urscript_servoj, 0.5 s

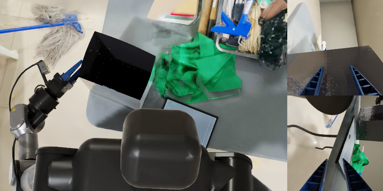R joints 22 -48 55 -58 159 62 -3, 67 -243 1, 68 59 -44, 34 28 90, 34. L joints 1 26 4 -62 -38 -69 -51, 376 242 173, 75 -66 6, -6 2 100, 59. Camera 47 0 1446, 17 1 -98, 4 -100 0
servoj([0.3821, -0.8357, 0.9655, -1.0189, 2.7763, 1.0817, -0.0559]) # right
rq_move(169) # right
servoj([0.0206, 0.4516, 0.0781, -1.0772, -0.6645, -1.1990, -0.8943]) # left
rq_move(105) # left

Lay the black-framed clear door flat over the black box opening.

servoj([0.3764, -0.8352, 0.9621, -1.0488, 2.7722, 1.0525, -0.0636]) # right
rq_move(102) # left
